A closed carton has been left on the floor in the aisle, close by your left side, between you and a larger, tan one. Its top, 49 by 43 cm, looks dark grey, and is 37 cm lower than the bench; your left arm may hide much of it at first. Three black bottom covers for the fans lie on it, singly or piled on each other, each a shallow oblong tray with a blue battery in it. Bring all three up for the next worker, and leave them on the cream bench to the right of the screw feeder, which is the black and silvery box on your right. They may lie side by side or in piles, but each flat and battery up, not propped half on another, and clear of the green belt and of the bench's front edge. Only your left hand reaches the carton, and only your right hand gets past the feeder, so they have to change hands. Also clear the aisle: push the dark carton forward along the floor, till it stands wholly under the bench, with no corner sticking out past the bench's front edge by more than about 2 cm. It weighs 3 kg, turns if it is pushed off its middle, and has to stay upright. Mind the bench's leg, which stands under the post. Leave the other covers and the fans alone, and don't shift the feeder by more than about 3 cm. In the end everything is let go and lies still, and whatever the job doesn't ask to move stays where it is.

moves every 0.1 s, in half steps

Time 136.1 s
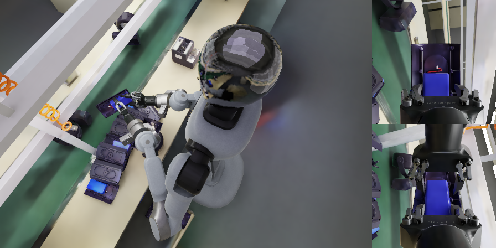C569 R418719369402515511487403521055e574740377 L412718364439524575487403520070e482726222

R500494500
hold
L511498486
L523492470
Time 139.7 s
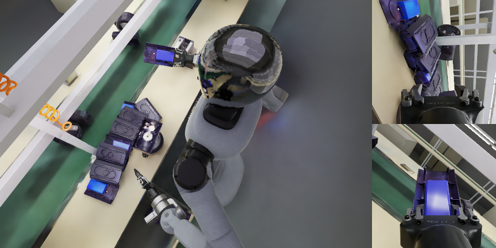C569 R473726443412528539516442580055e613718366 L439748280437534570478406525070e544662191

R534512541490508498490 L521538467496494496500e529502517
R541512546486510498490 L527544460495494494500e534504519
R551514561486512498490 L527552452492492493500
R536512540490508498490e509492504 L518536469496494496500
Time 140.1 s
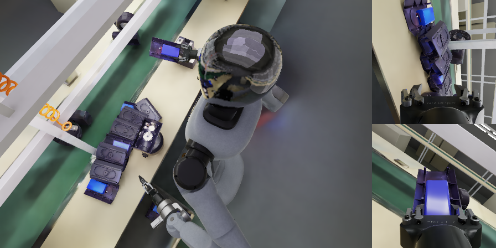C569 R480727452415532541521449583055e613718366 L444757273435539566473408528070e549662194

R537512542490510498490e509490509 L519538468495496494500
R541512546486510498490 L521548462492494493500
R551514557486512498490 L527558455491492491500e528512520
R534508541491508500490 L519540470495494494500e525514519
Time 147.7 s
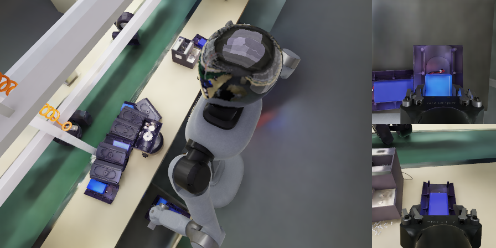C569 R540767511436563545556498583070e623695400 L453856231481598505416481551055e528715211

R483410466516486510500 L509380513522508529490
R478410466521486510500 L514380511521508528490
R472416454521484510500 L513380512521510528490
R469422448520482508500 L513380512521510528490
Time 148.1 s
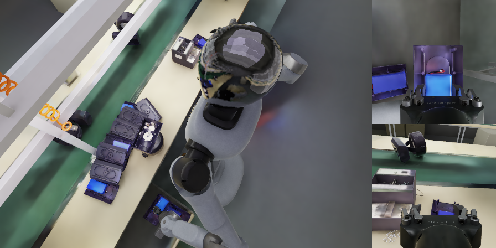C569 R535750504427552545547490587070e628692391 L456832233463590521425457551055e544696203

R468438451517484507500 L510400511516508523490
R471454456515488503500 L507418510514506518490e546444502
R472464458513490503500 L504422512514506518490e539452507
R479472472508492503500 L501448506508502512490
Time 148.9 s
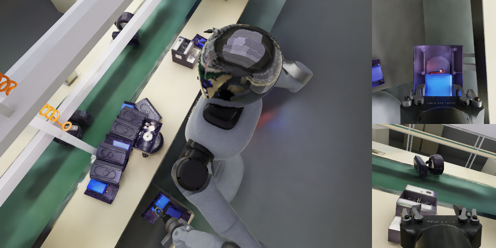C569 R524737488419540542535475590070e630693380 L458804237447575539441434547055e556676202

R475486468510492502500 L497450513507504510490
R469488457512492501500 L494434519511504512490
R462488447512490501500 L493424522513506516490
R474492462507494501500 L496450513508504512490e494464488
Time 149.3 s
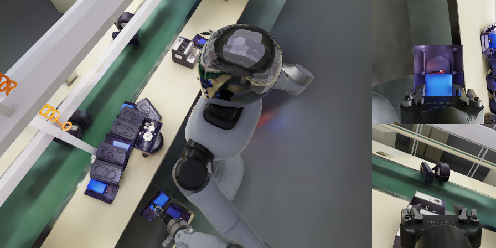C569 R518734481416536541530468590070e631693376 L458792240442567546449426543055e558670202

R476494465507494501500 L495452516507504510490e491466487
R469494457512492501500 L493438526510506511490
R462492447513490500500 L489428528512508514490
R474494462507494501500 L491450518507506510490
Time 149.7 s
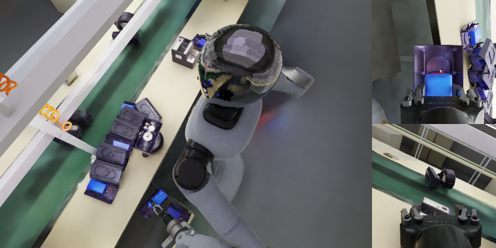C569 R513733473414533540526461588070e631694373 L456781244439560552456420541055e558664200

R474492462507494501500 L490452521508504507490
R469492457512492501500 L486438530510506511490
R462492447512490501500 L481428534512506514490
R475496463507494501500 L488452522509504509490
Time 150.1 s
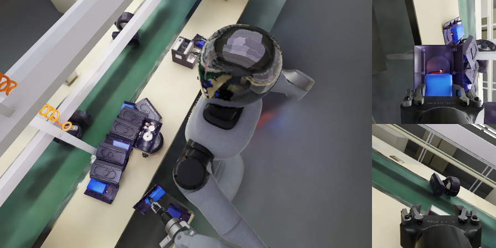C569 R507731465412530538522455586070e631694370 L454770249437552558463415537055e558660200

R474494462507492501500 L488454524508504507490
R471492456511492499500 L481442532509506509490
R465490448512490501500 L476430541511508512490e491480491
R475492463507492501500 L484452526506506508490
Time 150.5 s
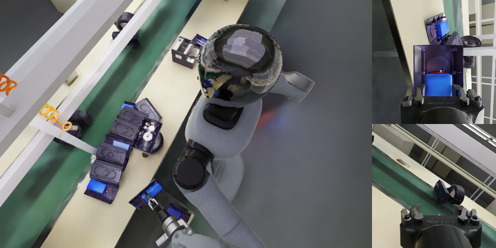C569 R501730457410527535517448584070e631694368 L451760255437545563470411533055e558658200

R475494463507494501500 L482456527505504506490
R468492455512492501500 L478446536509506509490
R461490446512490501500 L474436547510508511490
R474492466507494501500 L481456530508504507490
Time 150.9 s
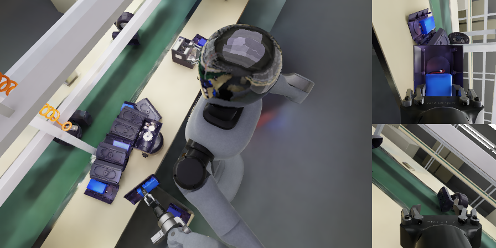C569 R495729449409525532512442581070e631695366 L447751261437539567475408530055e556657199

R473490464508494503500e495510489 L481458532507504505490
R469490457512492501500 L472450539508506507490
R462488447513490503500 L469438549509508509490
R473490464508494503500 L479458533505506506490
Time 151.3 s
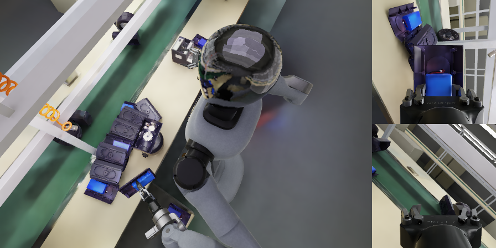C569 R489727442407522529509436576070e630696365 L442742268438533571480406527055e554658197

R473492464505494502500 L480458535505506506490
R468490458512492501500 L472452541507506505490
R462486447513490503500 L467440550509508509490e472504480
R473490464507492501500 L480458535505506506490e477500485
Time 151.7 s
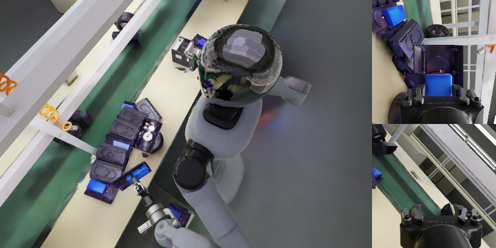C569 R484726434405520526505430572070e629698364 L437734276440528575484404524055e550659195

R473490464507494501500 L480462535505504506490
R467490456512492501500 L474454542507504505490
R462486447511490504500 L469442554508508507490
R476492465507494501500 L481460537505506506490
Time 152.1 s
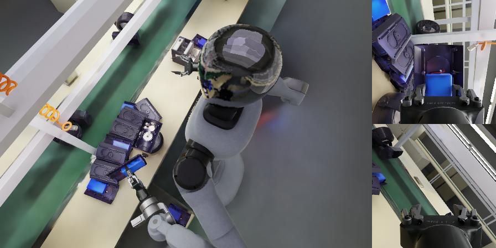C569 R478725426404518522501425566070e628699365 L432726283442524578488403521055e546661192

R476492465507494501500 L480464539505504506490
R467490456512492501500 L473462549504504504490e464516482
R462488447512492501500 L474450563508506507490e454520481
R473488464507494501500 L485464541505504506490
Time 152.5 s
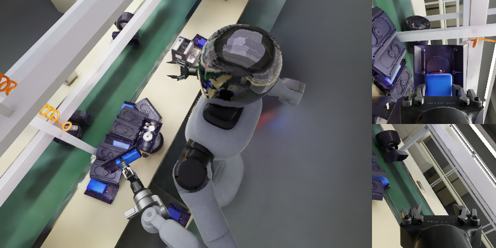C569 R472723418403517519498420560070e627702366 L427720292443519580492402518055e539665189

R473488464507494501500 L487472545
R468492455511494499500 L480472557504502503490
R461488446510492502500 L479462573506504504490
R475490463505494502500 L486474547
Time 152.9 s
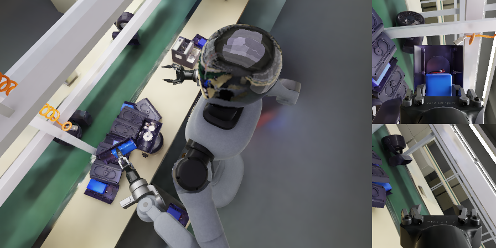C569 R466722410403516517496417555070e625705368 L423716303444518581493402517055e530671187

R476490465507496501500 L491478549
R469492457512494501500 L484484562
R461486446510492502500 L484476575504502503490
R475492463507496501500 L492480551
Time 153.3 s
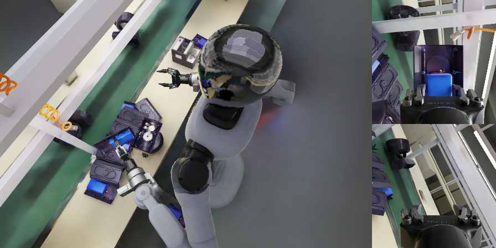C569 R460721402402515515494413548070e621709370 L420714314444517581493402516055e518678185

R474490462507496501500 L495488552
R469492457511496499500 L490496564
R464486447509494500500 L491490576502500499490
R475490463504496500500 L497492551
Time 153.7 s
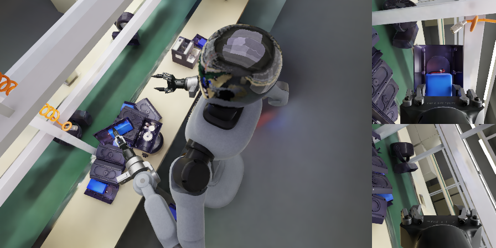C569 R454720394402515513492410542070e617714371 L417714326443518580492402517055e504686186

R475490463507496501500 L499492552501500502490
R469492457511496499500 L491502563498498501490
R464492447509494500500 L493500575499498498490e433576541
R475492463505496502500 L494498550e466560535
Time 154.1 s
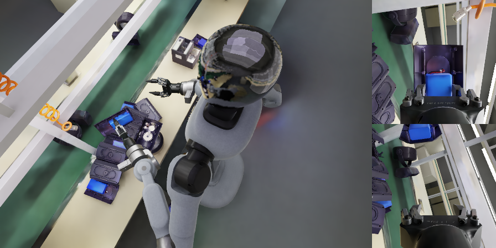C569 R449718386402514512490407535070e611720372 L416716338442520579490402518055e491697192

R476496465504498500500 L494494550
R469496457510498497500 L489502562500496500490
R464492447509496500500 L491502570499496498490
R475494463 L497496551
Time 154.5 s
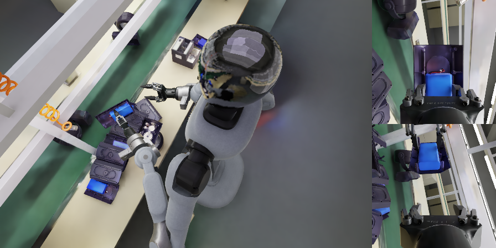C569 R443717378402514511489405529070e604726371 L414717349441522577488403519055e485710203

R480498470504498498500 L494496541501498502490
R479498472508498498500 L492500542
R480494470e470518515 L494498541500498500490
R484498477504500498500e473516518 L491496531
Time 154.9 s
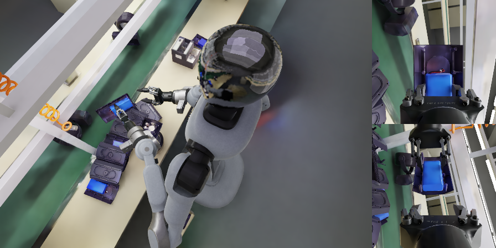C569 R439717373402515511488404525070e599729371 L413718357439523576488403520055e482718212

R486498478 L494494528
R488498481503498501500 L495496521502498499490e499524530
R492500488 L497496515e502520526
R494500492502500499500 L496494513
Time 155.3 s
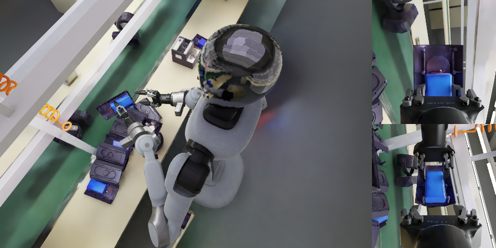C569 R437716370402515511488403523070e596731372 L412719361439524576487403520055e481722217

R494500492 L496494511
R494500492502500499500e489504510 L496494511
R494500492e490504512 L497494513
R495498489503498501500 L497494513500498500490
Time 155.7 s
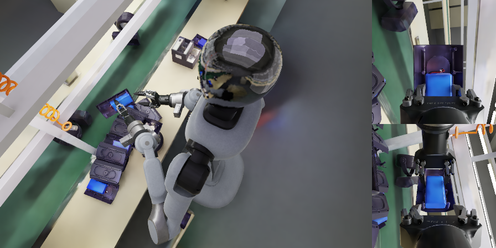C569 R436716368402515511487403522070e594732373 L412719363439524575486403520055e480724219

R496500493 L497494508
L497490504
L498492501
L498492501
L498492501
L498492501
L498494501
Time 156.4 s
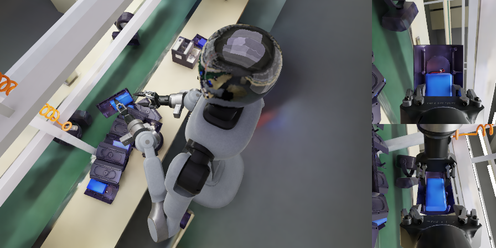C569 R436716368402515511488403521070e593733373 L412719364439525575486403520055e479725221

L498494501
L499496498
hold
hold
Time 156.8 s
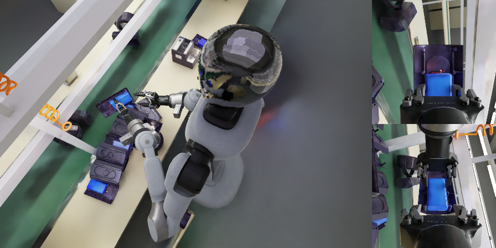C569 R436716368402515511488403521070e593733373 L412718364438524575487403520055e479725221

hold
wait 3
R483502497
R463502494
R452504498
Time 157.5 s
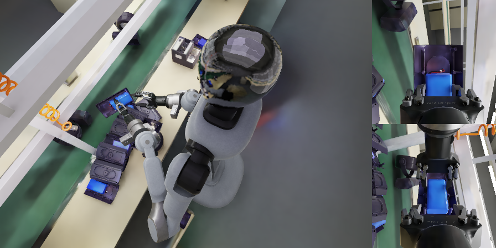C569 R431717367402515511487403521070e588735372 L412718364439524575487403520055e480725221

R452504502
R460506505e451518514
R467504506e459512521
R474504502
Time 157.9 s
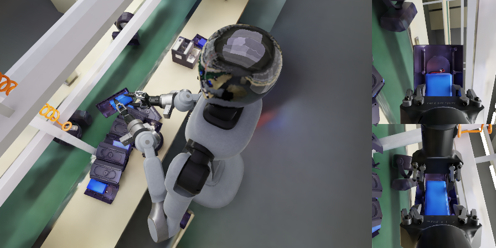C569 R423717368402515511488403521070e579738374 L412718364439524575487403520055e480725221

R479504502
R482504500
R487502500
R491502500e487502513
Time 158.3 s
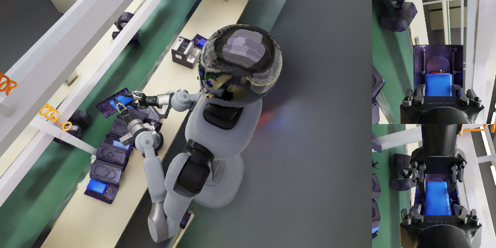C569 R420718368402515511488403521070e576739374 L412718364439524575487403520055e480725221

R492502502e487502518
R491502505
R491502505
R493502504500500500470
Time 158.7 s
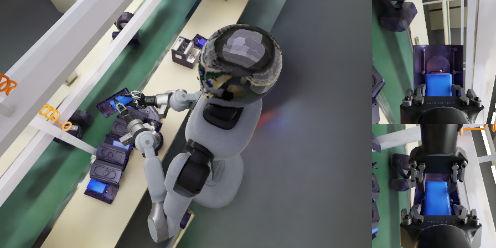C569 R419718368402515511488403521066e574740377 L412718364439524575487403520055e480725221

R496502504500500500470
R497500504500500500479
R497500504499502498486
R499500503499502498486
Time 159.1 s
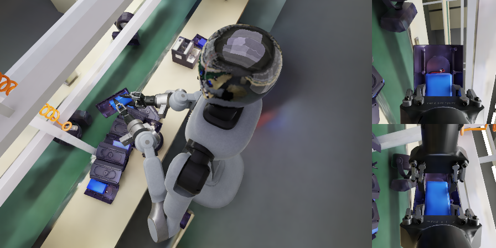C569 R418718368402515510487403521056e573740377 L412718364438524575487403520055e480725221

R500500504500502500486
R500500504
hold
hold
hold
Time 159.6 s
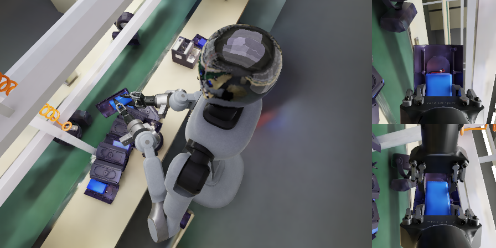C569 R418718368402515511487403521055e573740377 L412718364438524575487403520055e480724221

L501500502500502500516
L501500502500502500516
L500502500498500501513
R500496500 L497506499
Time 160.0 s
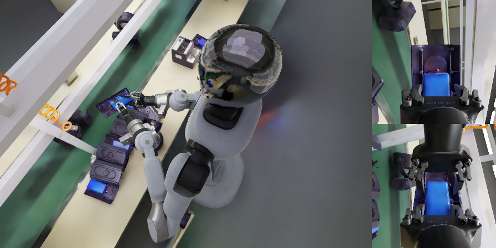C569 R418719369402516511487403521055e573740377 L412718364439523576487403520070e479724220

R500496500 L500506500
R500496500 L499504498
R500496500
L511498486
L523492470
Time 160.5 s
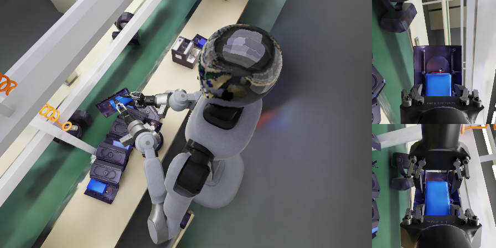C569 R418719369402515511487403521055e574740377 L413718362439524575487403521070e480722218

R514500520494502501490 L529490452498502505500
R528502542487506502490 L527490439495504512500
R537504555487508502490 L526494433491506513500
R523504533493504499490 L519492459496504509500
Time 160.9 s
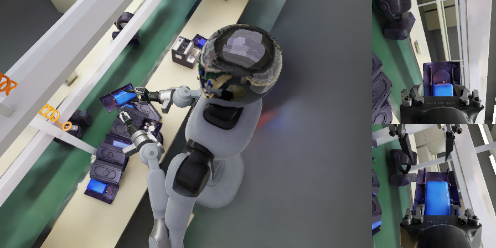C569 R423719376402515514489405529055e580738377 L418717350439523576495403525070e484710203

R524504535491504500490 L512498458493506513500e519444450
R532504546487506502490 L506502441488508520500e518410433
R531504547491508500490 L504508446488506517500
R531504543489508501490 L507506447488508517500
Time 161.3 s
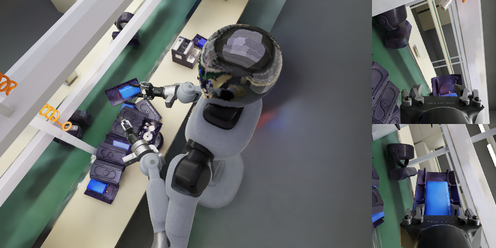C569 R429720384403516517491407537055e587735376 L419717340440521577508405531070e487694192

R536502549487508502490 L508510436486510521500
R538506553488508499490 L507512438486508521500
R538504553487508502490 L509518437487506518500e535420471
R540504556487508502490 L510520432485506519500e562438476
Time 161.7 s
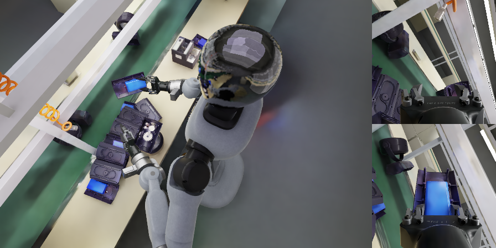C569 R436721395404517521494412547055e594732374 L421719327442519579524411539070e490675184

R539506554488508499490 L509522433484506517500
R538502553487508502490 L509522435485506514500
R539502554487508502490 L511526434485504514500
R541508560487510500490 L515530432483504515500
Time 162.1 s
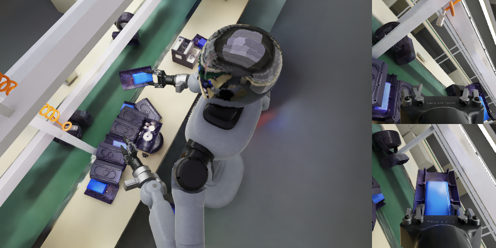C569 R444722406405519525498417556055e601728372 L424724314443521579536420547070e505666181

R528504537491506500490 L510522454489502510500
R528504537491506500490e523482506 L511524456488502508500
R534502545487508502490e527480504 L518528446486504512500
R543504559488510499490 L519538436483502511500e567482509
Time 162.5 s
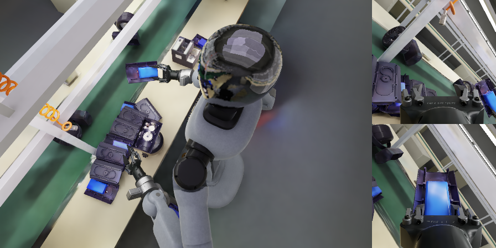C569 R451723415406521528502423563055e606725371 L427729303443524579544428554070e514660182

R530504537493506499490 L512528458489500505500e555498508
R528502537493506499490 L513528460488498504500
R535504543487508502490 L521534453486500507500
R542504557487510502490 L526542444483500506500e559492515
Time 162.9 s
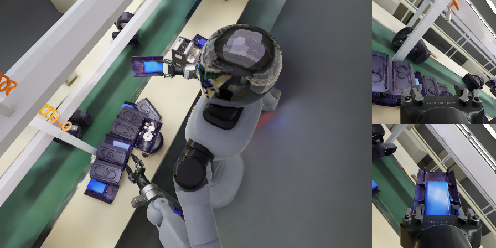C569 R458724423408523532506428569055e609722368 L431736294442529576547436560070e524658183

R529506539491506500490e516486501 L517530462488500504500e555506515
R530506541491508500490e515488503 L516530465490498503500
R537508546487508500490 L525538461487500505500
R544510556486510498490 L531550451483498502500e553498520
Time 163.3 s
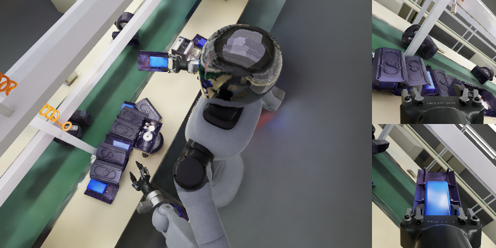C569 R464725432410525534510434575055e612720367 L435743285441535573549443567070e532657186

R531506538493508499490 L521534467489498501500e553510520
R531506538493508499490 L518532469489498501500
R537508546487508500490 L523542461486500503500
R545508558487512500490e511490504 L529552452485498501500e544504520
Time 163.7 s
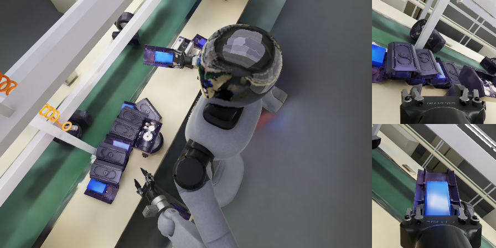C569 R472726441412528538515441579055e613719366 L440751278440540569549451572070e540657189

R532508540491508500490e511490508 L521536467488498499500e546512524
R531508538493506499490 L518534469489498501500
R537508546488508499490 L520542465487500502500
R545508558486512498490 L527556455484498499500
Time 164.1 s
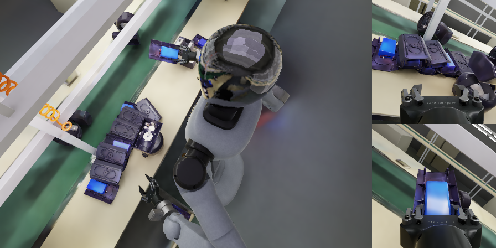C569 R479727449414532541520448583055e614718366 L444760271439546564549458577070e546659192

R531506538491508500490 L519538468488498499500e530512519
R529502539492506502490 L521538471489500496500e533516521
R536504545487508500490 L519546466487500497500
R546506560488512499490 L524556459485500497500
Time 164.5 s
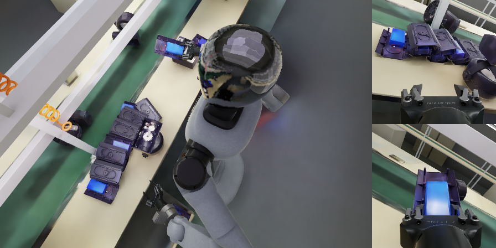C569 R486729458417536543525455586055e614718367 L449769264440553560548464580070e551661195

R529500539494508501490 L517540471490500498500
R529504539491508500490e506494517 L516538474490500498500e518516513
R534504545487508500490e506494524 L522550469487500496500e519520515
R547506557487510497490 L526560462486500494500
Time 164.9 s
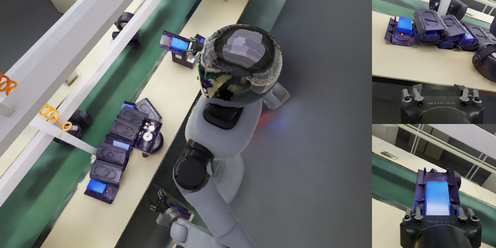C569 R494730466420540545531462587055e614718369 L453778257441560555547471583070e552663196

R532504540491508500490 L516540474489500496500
R529500539492508502490 L515542477488500495500
R534504545487508502490 L520554472487502493500
R543504559487510500490 L524562468486502494500e502524504
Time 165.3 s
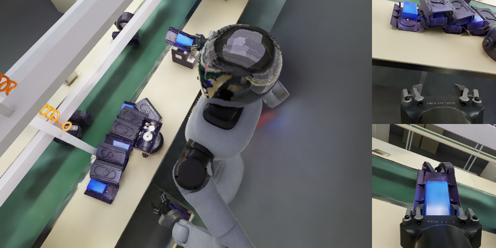C569 R501731474423543547536469588055e614717372 L456789252444567549547477585070e552666196

R530500541491508500490e509488527 L517542476488500495500e506518508
R530500541492508502490e513484525 L514542479492500493500
R539508545488508499490 L515554477489502492500
R550510558487510497490 L520566469486500489500
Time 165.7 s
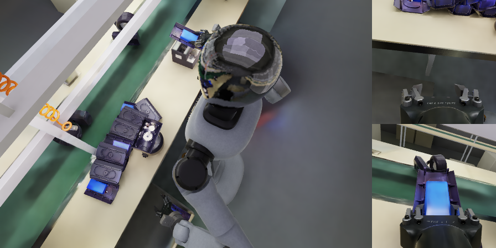C569 R508733483426547548542476588055e615715377 L460799246448573544546481587070e551670196

R531502538491506500490 L517544480490500494500
R529500539492508502490 L513544482490502494500
R534502545487510502490e514476536 L517558476487502488500
R543502559487512500490e520466544 L518566473487502487500
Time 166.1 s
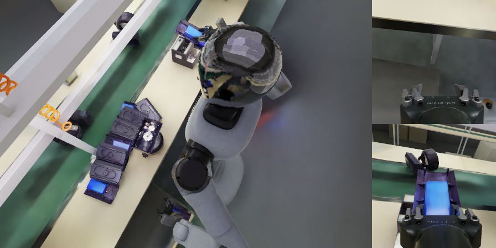C569 R515733491429551549548484586055e617713382 L463810242454580538546485588070e548674196

R534504541492506497490 L513544482491502491500
R532510537491506500490 L512544485491502491500
R536516545487508500490 L515560481487502488500
R544518556487510500490e515464539 L516568478487502487500
